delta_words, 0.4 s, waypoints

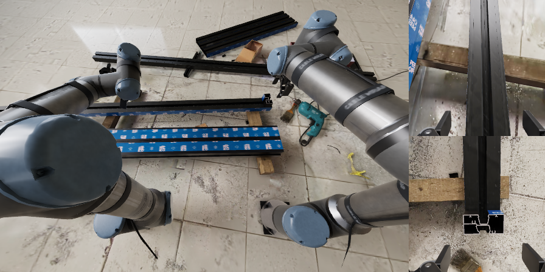R 358 562 501, 0 100 0, -4 0 100, 88. L -433 590 467, -52 86 -2, -4 0 100, 87. Camera 758, -2 91 40, 100 2 0

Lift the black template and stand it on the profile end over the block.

R left 14 down 66 tipaway 0 L right 3 down 61 away 3 tipaway 0
